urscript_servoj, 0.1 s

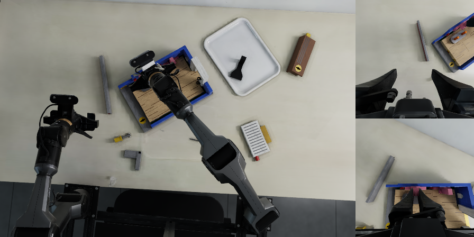R joints 42 138 -124 -2 50 10, 451 99 109, 43 33 -84, 56 -83 -3, 12. L joints 3 73 -46 -4 46 5, 277 306 157, 40 -1 -92, -1 -100 1, 88. Camera 127 -26 1315, 14 1 -99, 7 -100 0
servoj([0.7361, 2.4165, -2.1643, -0.0327, 0.8670, 0.1709]) # right
rq_move(225) # right
servoj([0.0520, 1.2785, -0.7981, -0.0673, 0.8081, 0.0924]) # left
rq_move(30) # left

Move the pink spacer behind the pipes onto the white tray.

servoj([0.6089, 2.2887, -2.0411, 0.2518, 0.5953, -0.0511]) # right
rq_move(255) # right
